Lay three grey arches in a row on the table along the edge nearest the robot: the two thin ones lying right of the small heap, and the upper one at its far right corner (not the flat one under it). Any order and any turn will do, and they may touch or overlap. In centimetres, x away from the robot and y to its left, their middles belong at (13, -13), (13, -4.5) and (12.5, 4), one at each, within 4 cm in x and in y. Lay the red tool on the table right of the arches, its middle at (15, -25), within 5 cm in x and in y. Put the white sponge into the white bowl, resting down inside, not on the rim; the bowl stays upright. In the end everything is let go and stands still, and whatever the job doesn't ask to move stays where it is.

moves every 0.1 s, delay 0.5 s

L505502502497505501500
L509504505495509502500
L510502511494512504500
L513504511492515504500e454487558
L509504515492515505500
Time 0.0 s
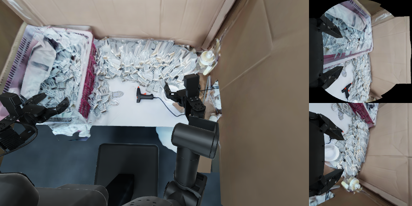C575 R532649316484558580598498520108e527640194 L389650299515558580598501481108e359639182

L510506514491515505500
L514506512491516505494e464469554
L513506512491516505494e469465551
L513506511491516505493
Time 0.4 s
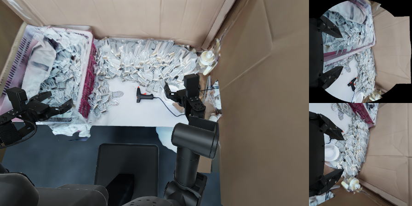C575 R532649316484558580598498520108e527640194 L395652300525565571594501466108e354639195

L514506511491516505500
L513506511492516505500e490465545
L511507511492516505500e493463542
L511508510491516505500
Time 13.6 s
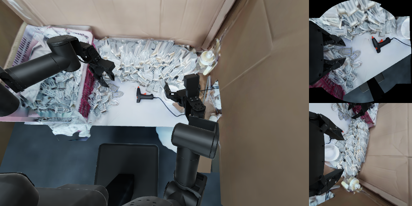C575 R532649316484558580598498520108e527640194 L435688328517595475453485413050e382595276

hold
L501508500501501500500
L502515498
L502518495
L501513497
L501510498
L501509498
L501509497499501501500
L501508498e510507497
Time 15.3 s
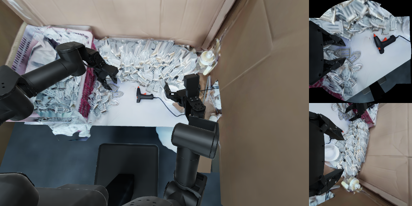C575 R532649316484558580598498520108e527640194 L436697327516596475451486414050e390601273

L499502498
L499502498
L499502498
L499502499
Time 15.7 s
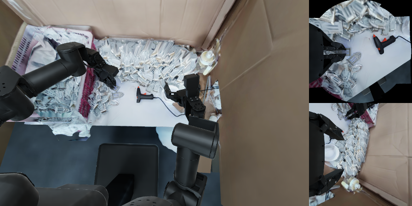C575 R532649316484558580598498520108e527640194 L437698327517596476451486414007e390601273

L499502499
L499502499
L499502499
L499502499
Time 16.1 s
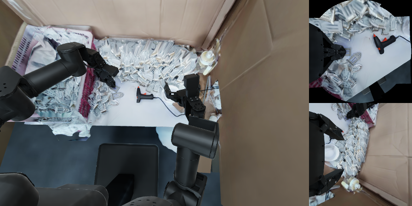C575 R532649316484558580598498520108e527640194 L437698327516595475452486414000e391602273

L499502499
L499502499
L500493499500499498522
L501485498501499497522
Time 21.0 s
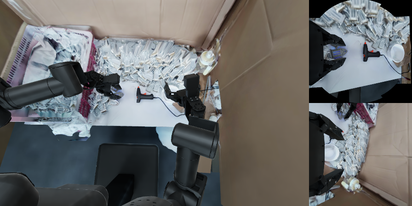C575 R532649316484558580598498520108e527640194 L450694314538593501503500400051e364607267

L500506499
L500506500
L500506500500500501494
L500504500500500501494
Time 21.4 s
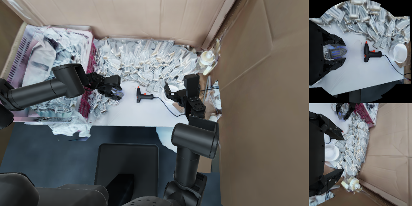C575 R532649316484558580598498520108e527640194 L450698314538593501503500400051e365609267

L500502500500500500487
L500501500500500500487
L500501500500500500487
L499502499500500500487
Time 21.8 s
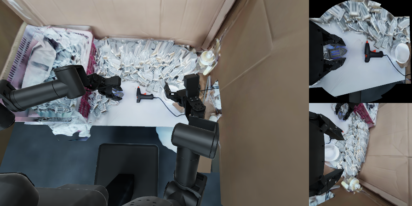C575 R532649316484558580598498520108e527640194 L450700313538593501503500400051e366610266

L499502498500500500487
L499502498500500500494
L499502498499500501494
L499502498499500501494
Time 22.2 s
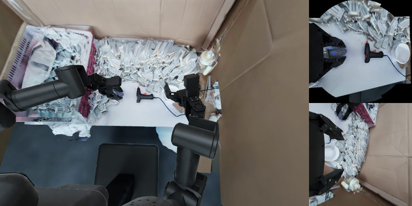C575 R532649316484558580598498520108e527640194 L450700314538593501503500400038e366610266

L499502498500500500504
L499502498
L499502498
L499501498
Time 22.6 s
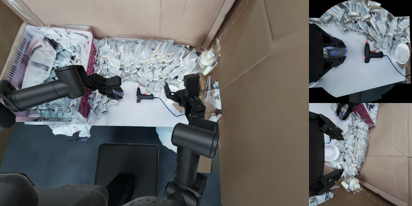C575 R532649316484558580598498520108e527640194 L450700314538593502503501400037e366610266

L499501498
L506488497
L513474497
L517469489
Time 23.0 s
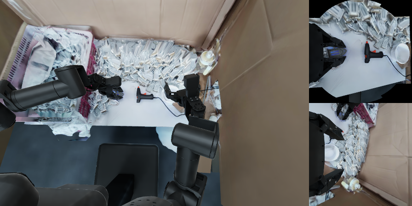C575 R532649316484558580598498520108e527640194 L450700314538593502503501400037e366610266

L517471480502502499500
L512479476
L508486473501502499500
L505492469501502499500
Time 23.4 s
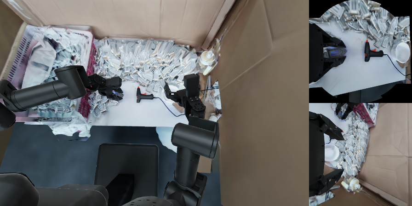C575 R532649316484558580598498520108e527640194 L450700312537593501503500400037e366610266

L504495465500503499500
L504496466500503499500
L503498467501503499500
L503499468
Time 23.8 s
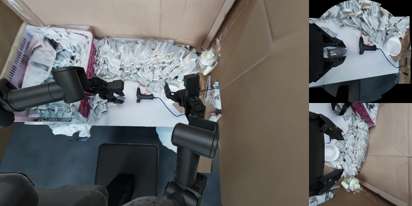C575 R532649316484558580598498520108e527640194 L455690303536593501502500400037e365609266

L503498481
L503504490500501498500
L502510494
L501512492
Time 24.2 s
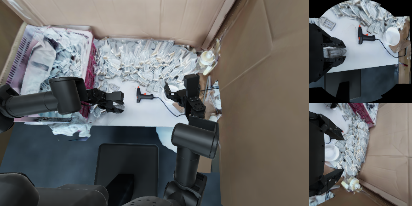C575 R532649316484558580598498520108e527640194 L455690289536593499498500400037e362612263

L502509495
L502507500e501498502
L501506502e501496504
L500505505
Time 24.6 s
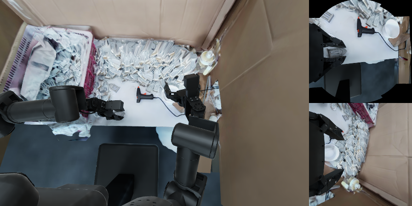C575 R532649316484558580598498520108e527640194 L456691281537593498497500400037e361616260

L501503505
L502503505
L502503504
L502502504501500500521
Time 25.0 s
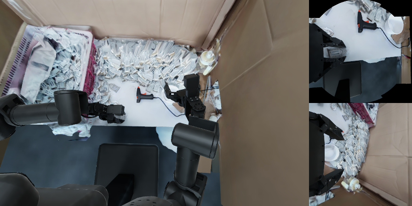C575 R532649316484558580598498520108e527640194 L456697277537593498496499400037e361618259

L502501504501500500521
L501500504501500500517
L501499504501500499507
L502498504
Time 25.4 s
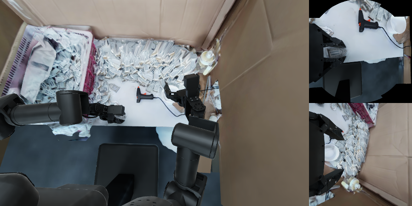C575 R532649316484558580598498520108e527640194 L455700277537593498496499400037e360617259

L501498504
L501497504
L501497504
L501498504
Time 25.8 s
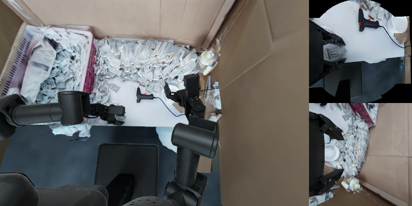C575 R532649316484558580598498520108e527640194 L456701277537593498496499400056e361618259

L501498503
L501498502
hold
hold
hold
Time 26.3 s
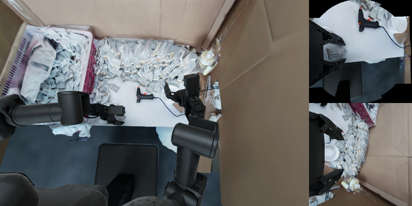C575 R532649316484558580598498520108e527640194 L456701277537593498496500400057e361618259

hold
L499485501
L498471502
L490466518501504500500
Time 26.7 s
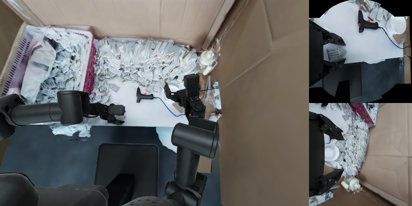C575 R532649316484558580598498520108e527640194 L456700278538593499496500400057e360617259

L481470530501508500500
L475484537502507501500
L475496534501506501500
L477502527500505501500
L485501518
L489503513501502501500
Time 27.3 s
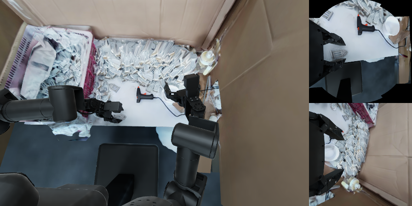C575 R532649316484558580598498520108e527640194 L453690281538592496492499400057e358612262

L490505512500503500500
L488506514
L491505511500501500500
L493505507
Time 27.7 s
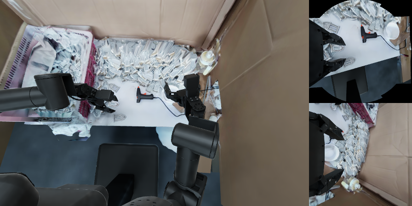C575 R532649316484558580598498520108e527640194 L446687292537593493483499401057e352602265

L494505506
L495505505
L496504504
L496504503
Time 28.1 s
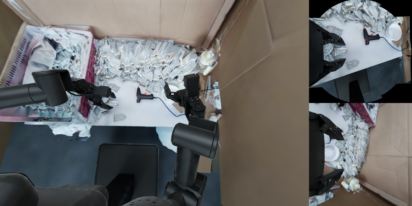C575 R532649316484558580598498520108e527640194 L442689298537593492480500402057e351600265

L496505503
L497505503
L497504501
L499503500
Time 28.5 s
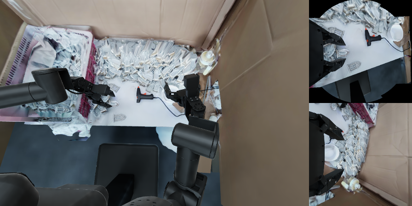C575 R532649316484558580598498520108e527640194 L440690300537593492480500402057e350600265

L499502499
L499502499
L500502498
L500502498
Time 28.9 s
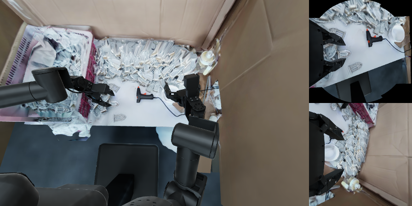C575 R532649316484558580598498520108e527640194 L439691301537593493480500402057e350600265

hold
hold
hold
L501507497501496500500
L502512495501492500500
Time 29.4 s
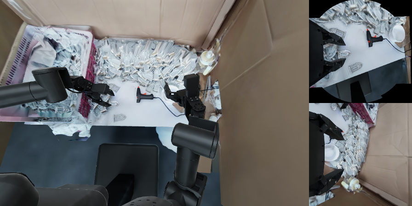C575 R532649316484558580598498520108e527640194 L438691301537593492480500402057e350600265

L502510492499493500500
L502508495499497500500
L502507498
L501508499500499500500
L500507499
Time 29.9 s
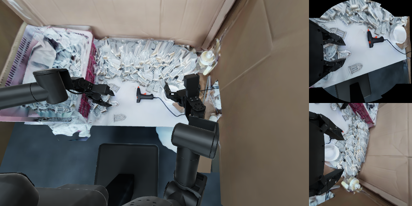C575 R532649316484558580598498520108e527640194 L438693301537593495484501401057e350601264

L500507499
L500507500
L500505500
L500504500500499500460
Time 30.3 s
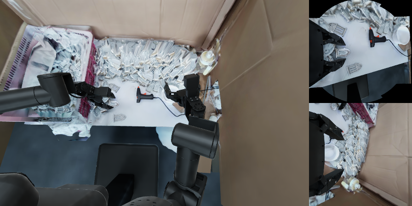C575 R532649316484558580598498520108e527640194 L439697299537593496488500401057e351604263

L500503501500499500460
L500502500500500500460
L500501499500500500464
L499501499500500500464
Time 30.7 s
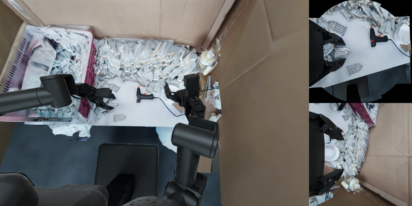C575 R532649316484558580598498520108e527640194 L439699299537593496489500401057e351605263

L499501499500500500464
hold
hold
hold
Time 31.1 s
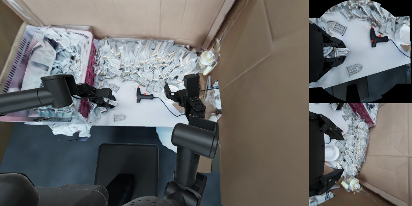C575 R532649316484558580598498520108e527640194 L439700299537593497489501401037e352606263

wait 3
L504486499
L510471498
L523466496
L530473491501499499490
L531479486
L532486484501499499490
L533493482
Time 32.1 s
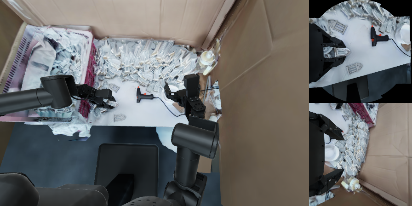C575 R532649316484558580598498520108e527640194 L439700298536593496490500401037e351605263

L535497478500499499490
L522497488
L523497487
L526499485501498499490
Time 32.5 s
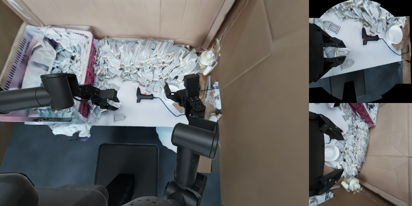C575 R532649316484558580598498520108e527640194 L449690293536593497491500400037e357605265

L533499479
L521499487
L515505493500499499490
L511512497
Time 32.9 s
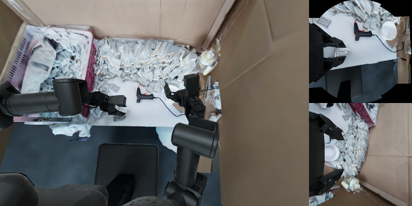C575 R532649316484558580598498520108e527640194 L459689286536593498493500400037e365610266

L512513493
L509510496e508500501
L507508498e505497503
L503506503
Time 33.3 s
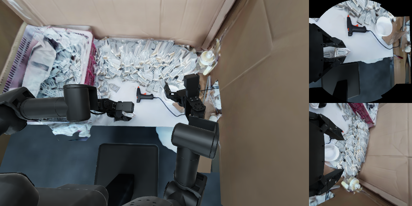C575 R532649316484558580598498520108e527640194 L468690280537593498494501400037e373616264

L502505503
L503504503
L503502503
L503502502
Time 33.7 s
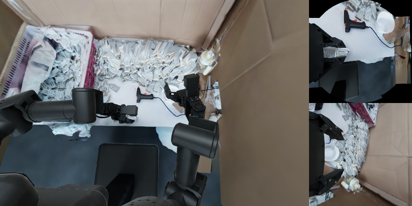C575 R532649316484558580598498520108e527640194 L471696277537593498495500400037e376618263

L502503502
L502502502
L502501502500499500521e501494505
L502501503500499500521e501494505
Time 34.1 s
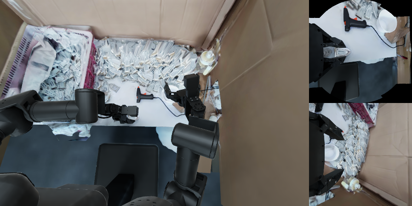C575 R532649316484558580598498520108e527640194 L472699277537593499495500400037e376618263

L500500503500500500519
L500499504501500500508
L501498504
L501498504
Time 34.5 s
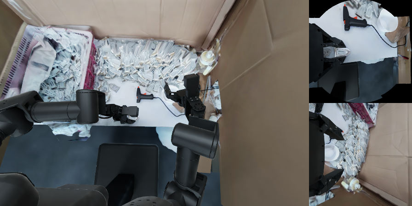C575 R532649316484558580598498520108e527640194 L472700277537593499495500400037e376618263

L501498503
L501498503
L501498502
L501499501
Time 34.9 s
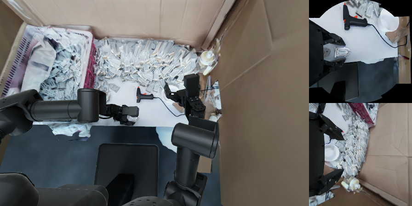C575 R532649316484558580598498520108e527640194 L472701276537593498496500400056e377617263

hold
hold
R486506501497496498495 L498487501
R472512501495492497495 L495474501
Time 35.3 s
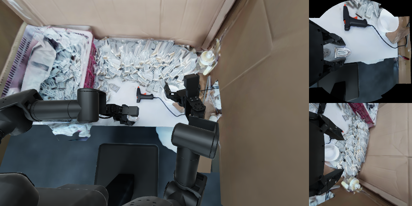C575 R532649316484558580598498520108e527640194 L472701277537593499496501400056e376617264

R475510502496493497500 L497476502
R476511501496493497490 L493478502
R471513501494492496492 L486476500
R465516502493490495494 L483472503
R476509503496493497500 L489480502e487483508
R477510502496493497492 L485485503e482481507
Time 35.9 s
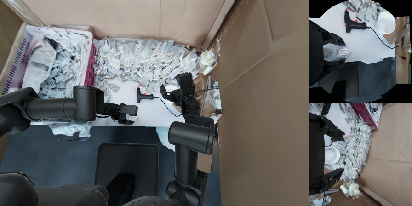C575 R526652317481562576596497527104e529639196 L471695277537593499496501400056e375615265

R471513501495492496493 L476485505
R465515502494490496494 L470484504
R476509502496493497500 L481489501
R477509502496493497492 L480490502
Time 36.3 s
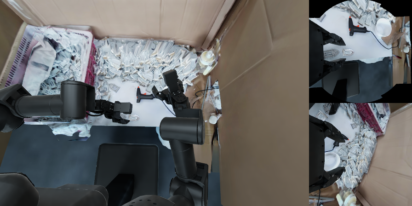C575 R516657317477568570593494537096e532637200 L466686278537593499496501400056e371613266

R471513501494491496492 L474488500e473478499
R465515502494490496494 L470486503e469473498
R476509502496493497500 L479490504
R477509501496493497492 L479491502
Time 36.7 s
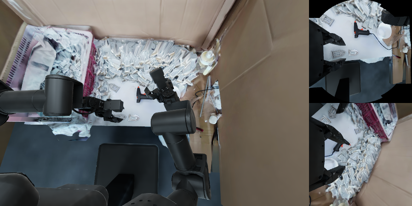C575 R503662318472574561588493548089e534635207 L457680279537593499496501400056e361605267

R472512502495492496492 L475489500
R465515502494490495494 L469487503
R475509502496493497500 L480490501
R476508502496493497492 L492496501
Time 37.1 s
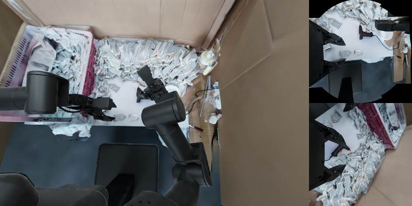C575 R493666318470579553582493557082e535633215 L449676280537593499496501400056e353599267

R471512501494492496492
R465514501493490496494
R478508503496494496500 Le499493501
R478508503496494496493 Le499492501
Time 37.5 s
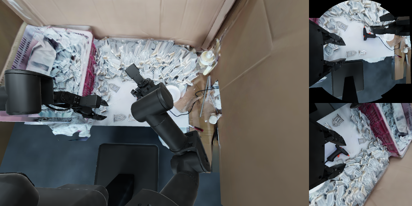C575 R482672318469584543574493567074e533631226 L438671281537593499496501400056e343593263

R472512503495493496493 L498501501
R466514503495491496494
R476510502497493497500
R481510502497495498495
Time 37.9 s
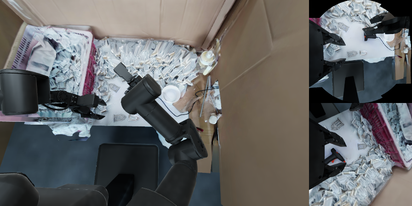C575 R470677319468589533566496575067e529627235 L437670281537593499496501400056e342591263

R480512503497496498500
R480512502498496498500
R484509502498497498500
R491505501e495493509
